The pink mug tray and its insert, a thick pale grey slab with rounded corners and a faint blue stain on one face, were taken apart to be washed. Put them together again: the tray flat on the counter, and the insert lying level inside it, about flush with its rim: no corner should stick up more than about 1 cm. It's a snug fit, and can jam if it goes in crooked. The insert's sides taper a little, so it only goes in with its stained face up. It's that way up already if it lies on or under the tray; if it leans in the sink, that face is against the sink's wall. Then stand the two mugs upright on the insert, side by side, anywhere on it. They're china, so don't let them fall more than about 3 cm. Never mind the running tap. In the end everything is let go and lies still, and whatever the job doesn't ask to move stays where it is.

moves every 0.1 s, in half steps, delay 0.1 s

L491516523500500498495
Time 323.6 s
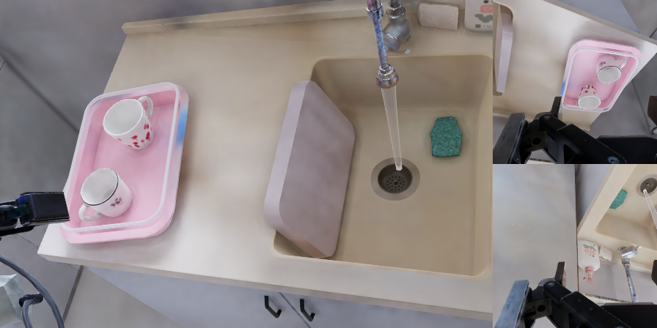C555 R576621349492588547401500484088e586577199 L398622318492589545401499485088e437576176

L482534547500500498495
L474548568
L469560581497500495495
L468562587495500493500
L469560590497502493500
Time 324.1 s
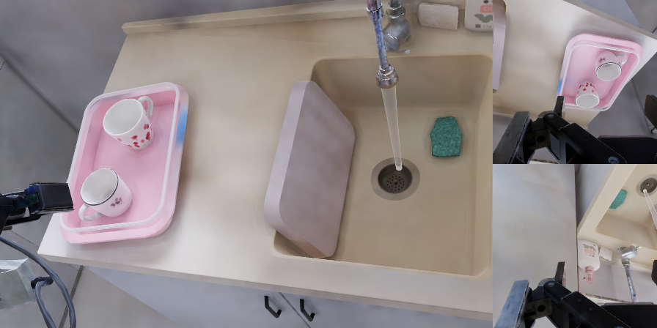C555 R576621349492588547401500484088e586577199 L394629327492589545401500483079e434569184

L471554592497502493500
L470548594497504493500
L468544594497504493500
L468546596499504496491
L466548597499504496491
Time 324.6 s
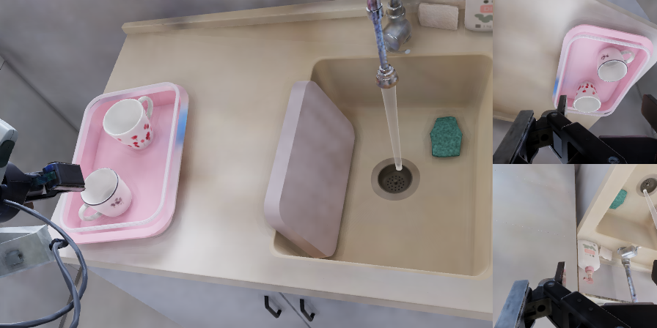C555 R576621349492588547401500484088e586577199 L389639339494589545402503483078e428558200

L466548595499502496492
L466550597499502496496
L464550597
L464550597499502496495
L464550597499502496495
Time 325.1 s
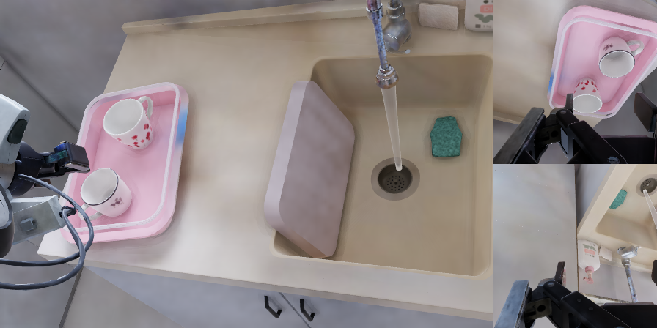C555 R576621349492588547401500484088e586577199 L384650355497590544402506482066e421552223

L463552599501502496495
L461550598
L461552598500502500495
L461552598500502500495
L461552598500502500495
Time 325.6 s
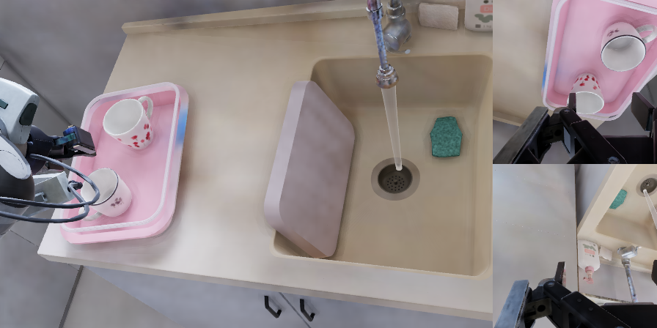C555 R576621349492588547401500484088e586577199 L379659368500590544402509482058e418552242

L459552600500502500495
L459554600500502500495
L459552598
L461554598500502498495
L466554597
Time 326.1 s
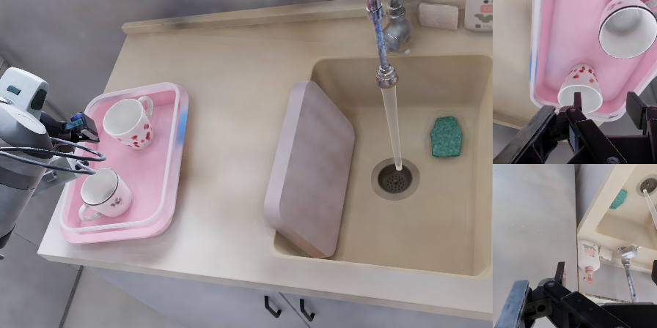C555 R576621349492588547401500484088e586577199 L373670384501590544402510481051e418557264

L467550591
L475538572
L479530563501504496500
L482524556501504494500
L483518552501504494500
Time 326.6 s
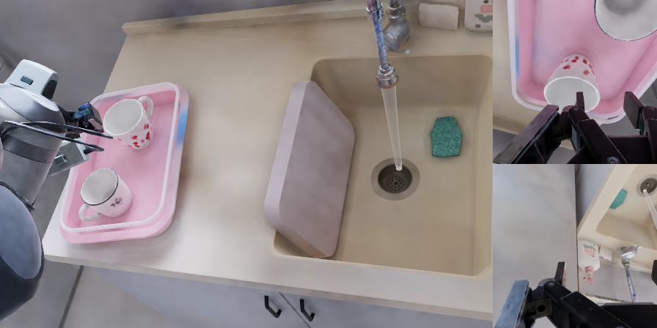C555 R576621349492588547401500484088e586577199 L369679395501590543403511481046e417565278

L484516546501504494500
L487514542501504496500
L490512537503504496500
L493512535503504496500
L496510532503504496500
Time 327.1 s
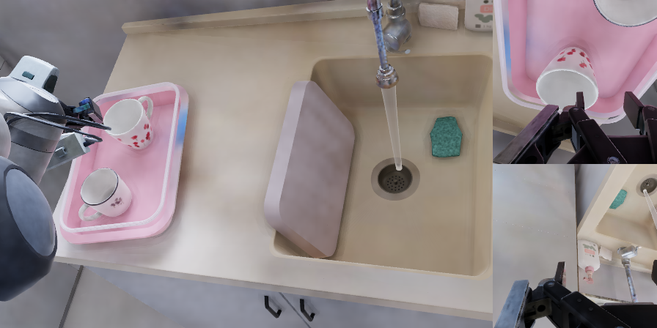C555 R576621349492588547401500484088e586577199 L366682400502590543403512480046e416569284

L494510531503504496500
L494508529503504496500
L495504525503504496500
L496502520501504496500
L499500516501504496500
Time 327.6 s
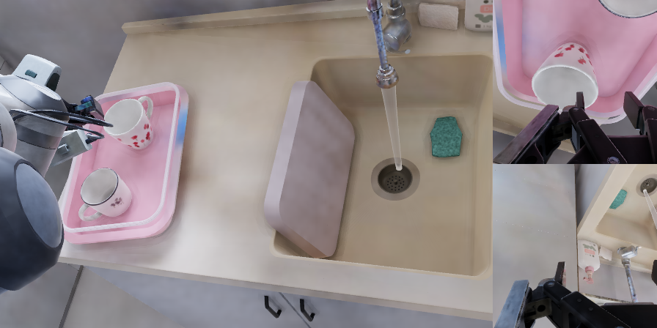C555 R576621349492588547401500484088e586577199 L366683402502590543403512480046e415571286

L499498514503504496500
L499498514
L500498512
L500498512
L498500508
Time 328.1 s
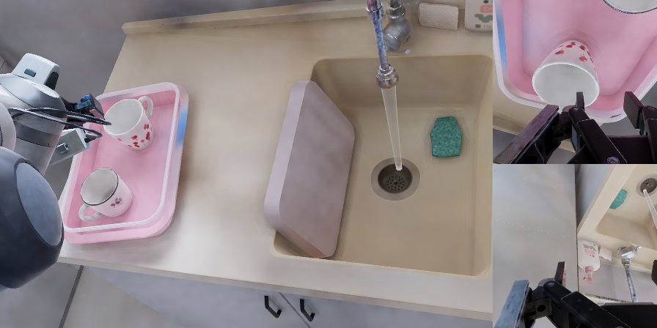C555 R576621349492588547401500484088e586577199 L366683403504590544403513482046e415571287

L499500506
hold
hold
hold
hold
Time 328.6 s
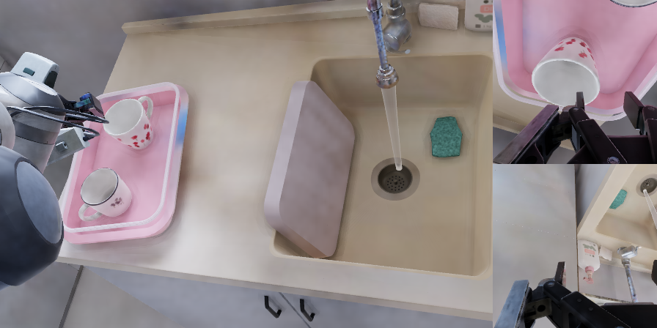C555 R576621349492588547401500484088e586577199 L365683404505590544403514482046e414572287

hold
L503518507
L505536515
L505552524
L502562531
L497564536
L494564540
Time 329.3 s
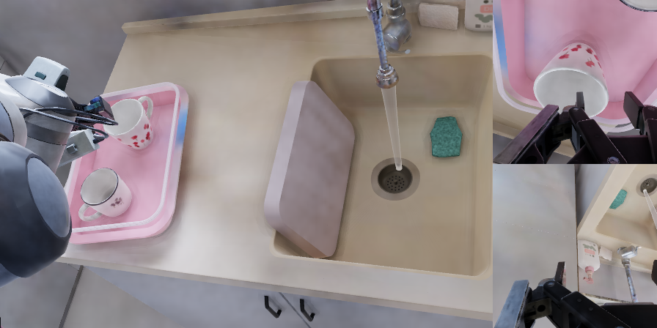C555 R576621349492588547401500484088e586577199 L368691407507590543403515483046e413576291

L492544531
L491524523
L491506514501498504460
L490496508502498502460
L493494503502498502460
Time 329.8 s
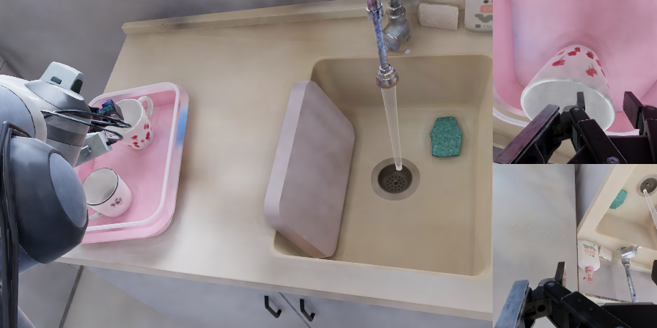C555 R576621349492588547401500484088e586577199 L367697411506590543403515483030e412581296

L496498499500498502471
L498500498500500502485
L501502496500500500491
L503500496500500500491
L503500496500500500491
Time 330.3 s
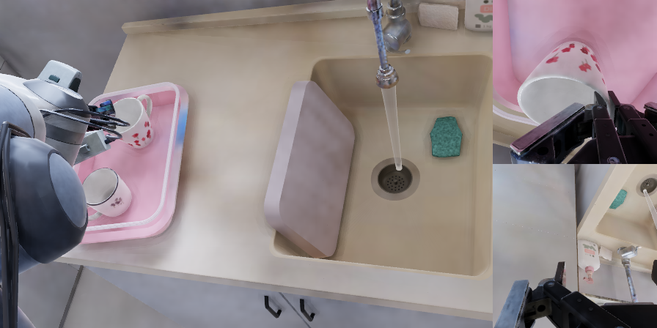C555 R576621349492588547401500484088e586577199 L367697411505590544403514482009e413580295

L503500496
L501500496
L501500496
L501500496
L506470499
L511440504
L525396515
L540356525
L537376518
L527412506
L513456495495498497491
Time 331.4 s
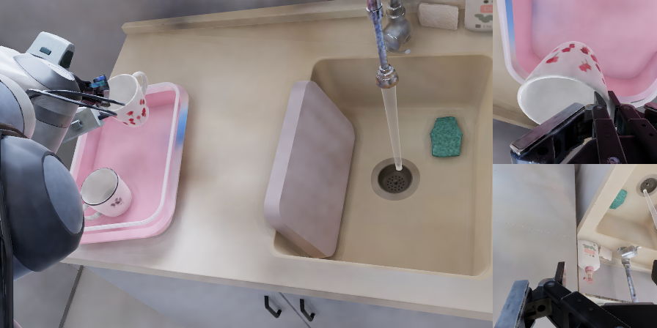C555 R576621349492588547401500484088e586577199 L371680416505589546402514484009e415576292

L502484488492496498491
L500494490494498499491
L503492496
L504492499
L504490501
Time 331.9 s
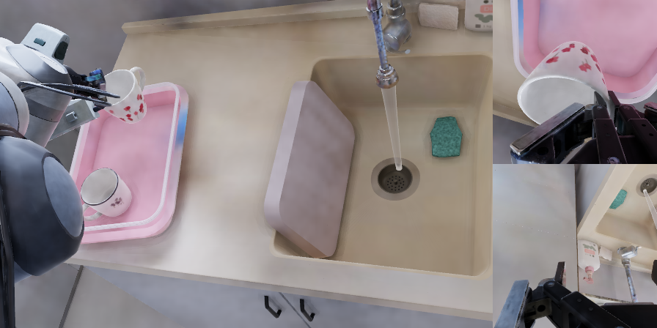C555 R576621349492588547401500484088e586577199 L371679415505590543403514482009e416575291

L504492501
L502494500
hold
hold
hold
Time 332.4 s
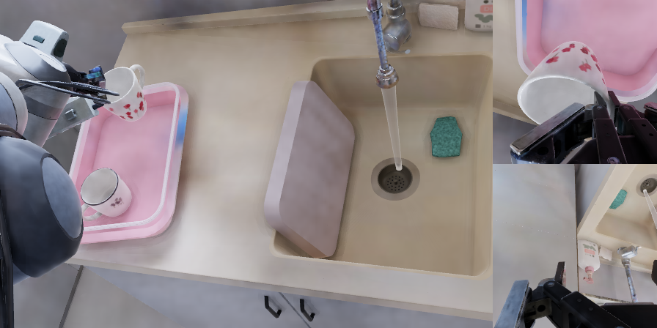C555 R576621349492588547401500484088e586577199 L372678415505590543403514483009e417574290

hold
L523498519500498500491
L545496538500496500491
L562494554500494500491
L572492568502494500491
L568494575502494500491
L561502580502492502491
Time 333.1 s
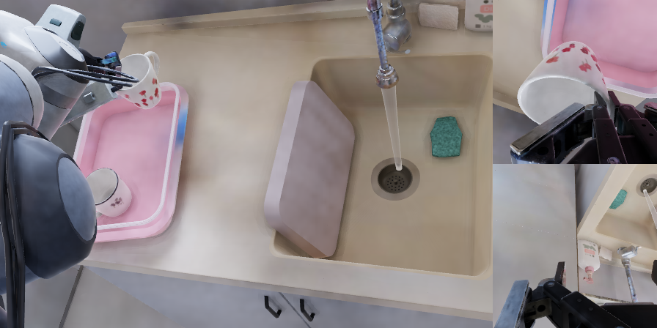C555 R576621349492588547401500484088e586577199 L384675421505590543403516480009e421575292

L556506583502492502491
L556510585502492502491
L556510585500494502491
L558512587499494504491
L559512590501494504491
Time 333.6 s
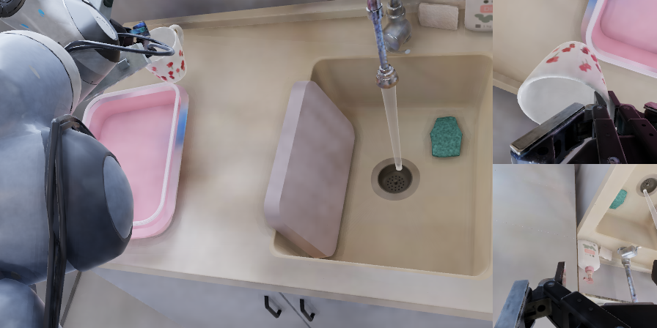C555 R576621349492588547401500484088e586577199 L397673431504590543404516475009e426580296

L559514590502494502491
R492502500498500500500 L549542580502494502491
R484506501496500499500 L538570571502494502491
R478508499494500499500 L526584561501494504491
R461512500488500498500 L511600547503496505491
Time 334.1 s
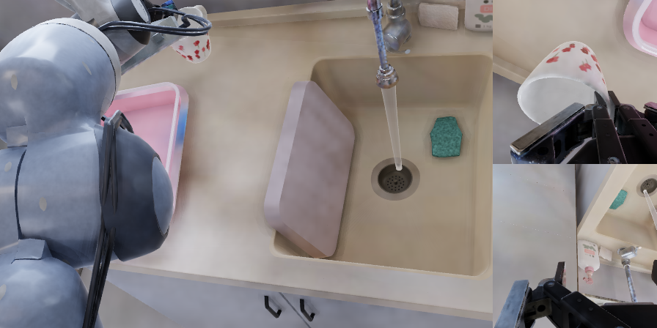C555 R576621349493588547401501483088e586576199 L408678441503591542406516472009e430588302

R445516499484500497500 L502606539505496505491
R439516500482500496500 L495602534505498503491
R422518502478498496500 L498580530506498501491
R412520502476498495500 L500554531506498499491
R413520505476500495500 L500532531509498498491
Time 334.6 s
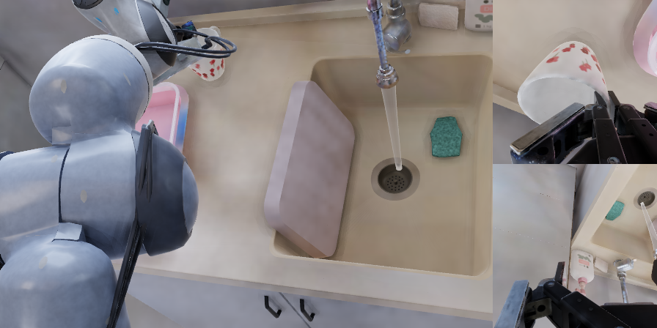C555 R566626348497592539402505481088e585572204 L409693442499591540405513470009e431596306

R409522506475500493494 L500524531509498496491
R407524507473502492494 L500524529509500496491
R413522507475502493494 L501528527507500495491
R408524510477502491500 L499532526507500497491
R406526511478502489500 L498534528507500497491
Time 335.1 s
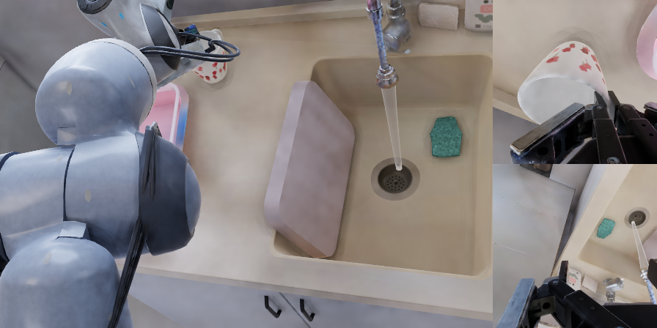C555 R551631349505596528403511480082e582563215 L409695442500591541406513470009e431598307

R412524509479504492500 L498534528509500498491
R410526510480504490500 L498528528509500498491
R408528512480506490500 L499524526509500498491
R416526511482506490500 L501520527507500495491
R415530515482508488494 L501518527507500495533
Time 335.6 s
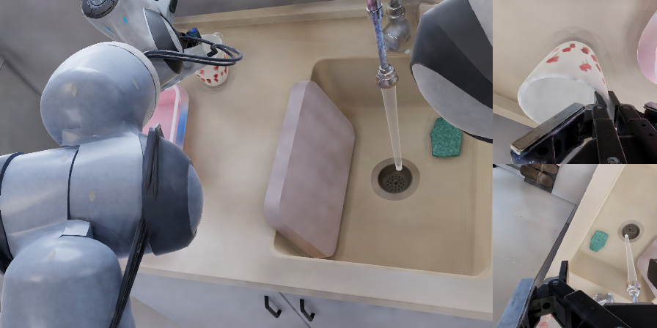C555 R537637350512597519404516479082e577556228 L409697442499591541405513470009e431599308

R416532520484508489494 L501518527507500495533
R426530522486508487494 L499518524507500495533
R429532526489508485500 L498522520507500497522
R430534531489510483500 L500522512504500499510
R436532532491510484500 L501518506
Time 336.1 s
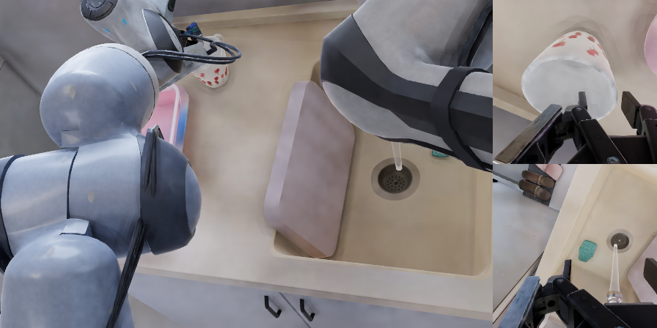C555 R521644351518598511404520480075e570552244 L408697445500590543406515469042e430601309

R434534535493512484500 L500482488
R433538539493512484500 L499446473
R439534537495512487500 L498428461
R439536538494512489494 L484418438496504501500
R439536540494514489494 L469420414491506502500
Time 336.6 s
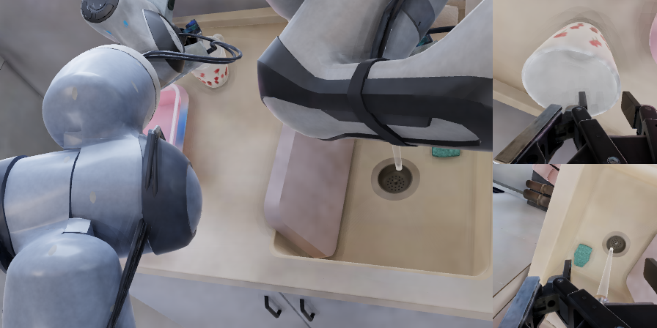C555 R507653355526596505405526485075e564552265 L408693447500588547406516470042e430599308

R439536540496514489494 L456424395487508503500
R453526531498510491500 L467446401487506503500
R453528531498510491500 L467456391485508503500
R451528531498512491500 L467464385485508505500
R444532533500514490500 L459466373483510505500
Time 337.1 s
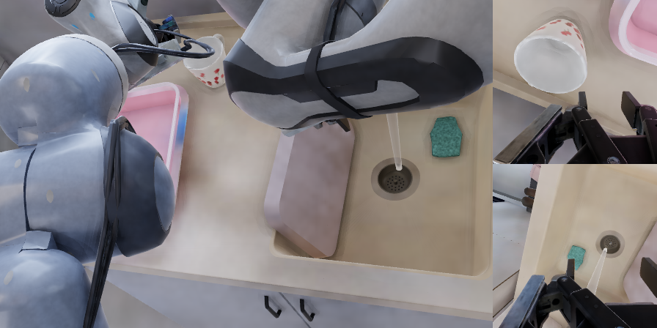C555 R498659360529596501405529489070e560555280 L401684440500589546405514473042e428589303

R453526529500512492500 L468470387485508505500
R451530531500512492500 L470474379485508505500
R450534535500514492500 L471482372483510505500
R445536540500514492500 L469488361482512507500
R456528534500512492500 L476490377485510505500
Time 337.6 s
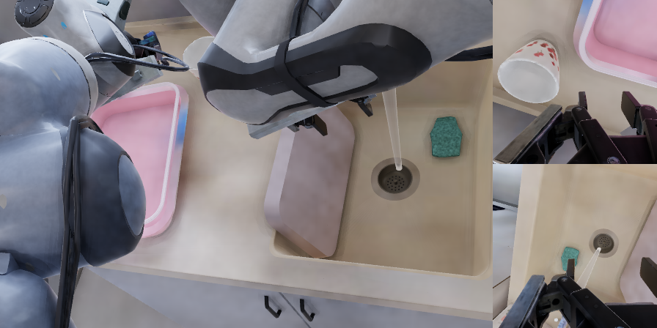C555 R488666364531595497405531496070e554562293 L393681426499591541403509477042e426580296

R454532535501512494495 L475488372485510505500
R453536539501514494495 L476488368485510505500
R448538542502516492495 L472490359485512505500
R458530534502512492500 L480490378487510503500
R455534538502514492500 L479490373489510504500
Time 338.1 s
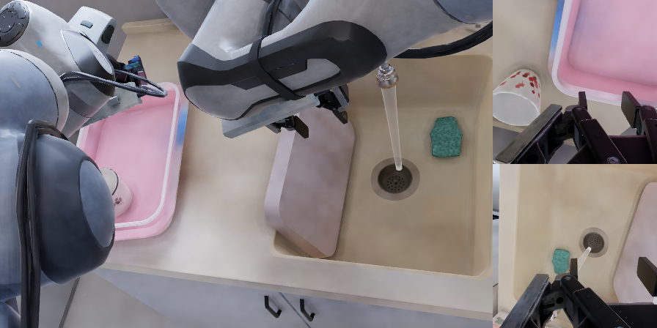C555 R480673368531595494405532502064e548570303 L387680414498593537402506481042e424573289

R453536539503514495500 L478490371489512506500
R448538544503516495500 L473492362488512508500
R458530536503514495500 L482492380489510506500
R457532538501514494500 L485494376489510504500
R453536539503514495500 L485498372489512504500
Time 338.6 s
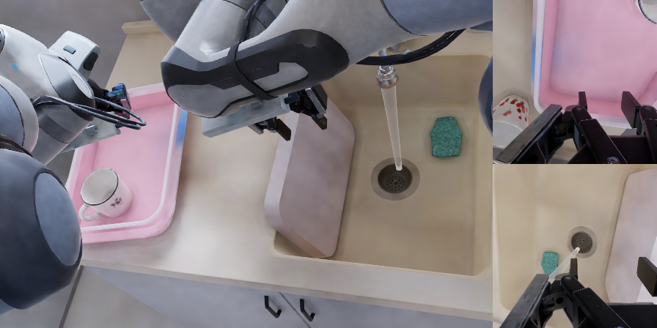C555 R471680373531595491406532509064e541580310 L380680400497594533401502486042e422567282

R450538543503516495500 L483502366489512504500
R458532536503514495500 L488502379491510504500
R462530535503512495495 L497506387491508502500
R467524532503512495495 L506512399491508502500
R471518531503510495495 L511516406493508503500
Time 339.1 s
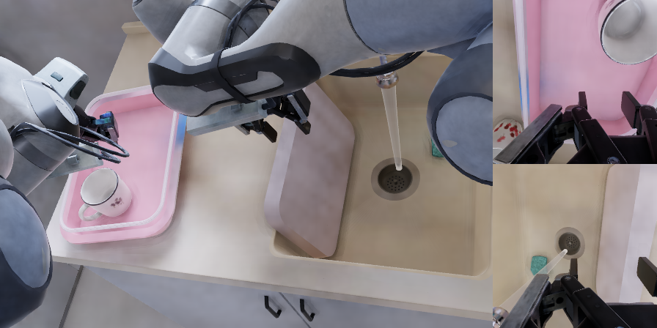C555 R463688378530595487407532517060e533592315 L375682386496596529400499491042e420563276

R476514528503510495500 L512516413493508503500
R481512523503508495500 L511512418494508501500
R484510519503508495500 L511506425494506501500
R486508518503506495500 L511502429496506501500
R489506516503506495500 L510502433496506501500
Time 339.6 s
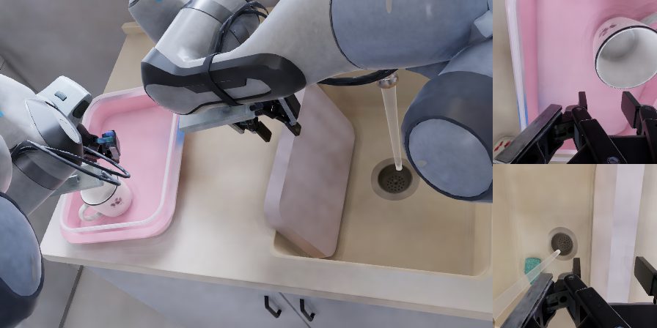C555 R459691381530594486407532520059e529600317 L375686380495596528400497493042e420562274

R489504516503506495500 L512502431496506501500
R489504514505506495500 L512502431494506499500
R491502513505506497500 L513500435496504499500
R496500509503504496500 L512496441
R501498506503504495500 L515492446
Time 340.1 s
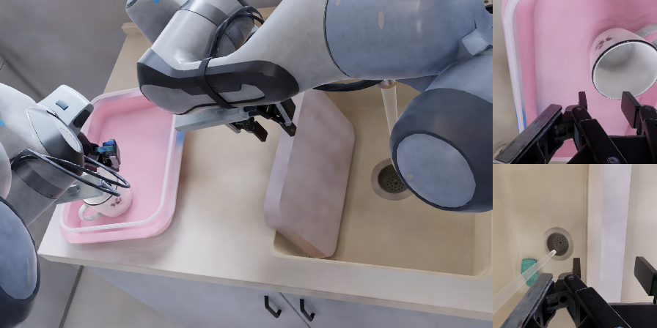C555 R457693382529595485408532522059e527604317 L374687377494596527400496494042e419561273

R503496507503502495500 L516492450
R501496504503502495500 L516492450
R501494504503502495500 L516492450
R501496504 L516494452
R501498504 L512494460
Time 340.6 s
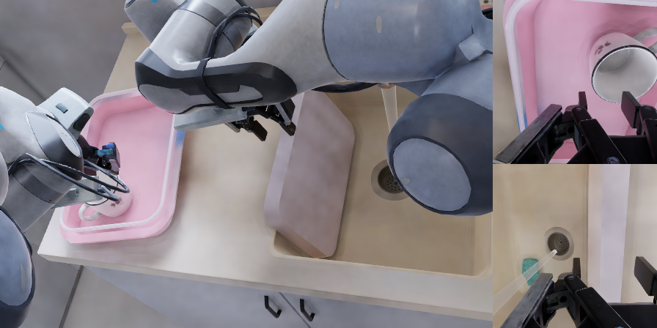C555 R457692383531594486408533523059e526605317 L375686375495596527400496496042e419560271

R501500504 L510498469
R504502503 L508502483
L503504495
L502506502
L498506508
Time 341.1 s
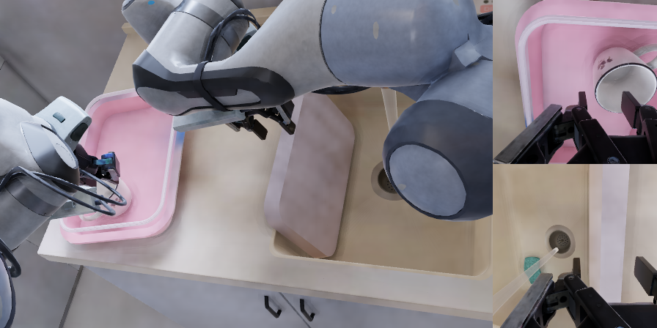C555 R457693383532594486409534524059e525606317 L376686370496596526400497496042e419558267

L498504508
L496504507
L496504507
L496504507
L496504507
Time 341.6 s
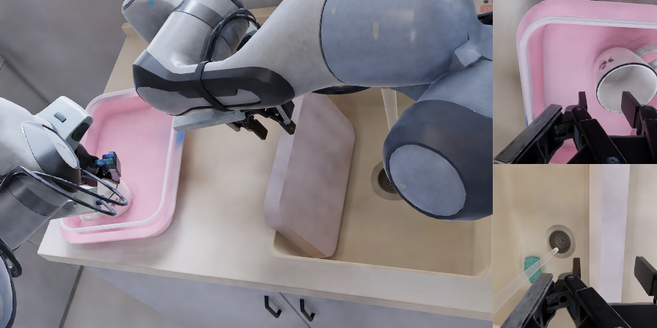C555 R457693383532594486409534524059e525606317 L377686370496596526400497496042e419558267

L496504507
L496504507
L496504507
L496504507
L497504505
L497502504
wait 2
